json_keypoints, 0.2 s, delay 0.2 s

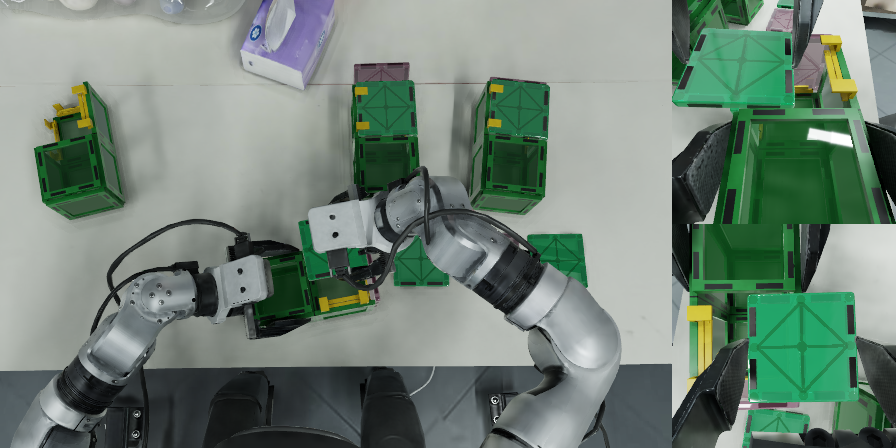R 284 -13 98, -8 56 -82, 97 23 6, 70. L 233 32 79, 20 -86 -47, -97 -22 -1, 81. Camera 123 -20 860, 24 1 -97, 4 -100 0
{"right": {"points": [293.3, -80.3, 196.6, 239.7, -23.4, 95.0, 327.3, -2.8, 100.3]}, "left": {"points": [209.4, 134.8, 135.6, 184.1, 20.5, 78.4, 282.9, 43.1, 79.2]}}

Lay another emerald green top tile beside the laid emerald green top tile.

{"right": {"points": [299.4, -79.7, 213.5, 250.1, -21.8, 112.5, 326.9, -2.9, 116.9]}, "left": {"points": [208.9, 141.8, 127.3, 194.0, 29.9, 68.1, 277.1, 53.0, 66.4]}}
